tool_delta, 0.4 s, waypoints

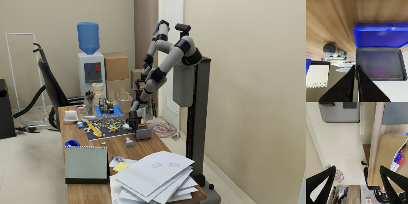R -70 678 2137, 0 100 0, -95 0 -32, 89. L -109 789 1605, 19 69 -69, 96 0 27, 6. Base. Camera 847, 0 34 94, 100 0 0

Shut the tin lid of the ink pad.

R500500500500500500501 L501502495500502501515 B500500500
